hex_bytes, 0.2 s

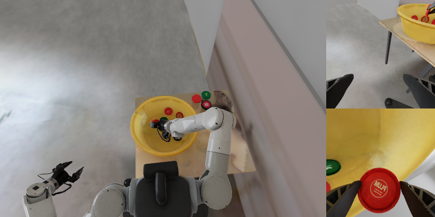R -81 1136 626, -59 66 47, -81 -51 -30, 66. L -547 1116 330, 35 58 74, 91 -2 -41, 82. Camera 1301, -2 84 55, 100 3 0

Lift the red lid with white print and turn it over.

71B8B779E6E673C57655E800800800800800800000
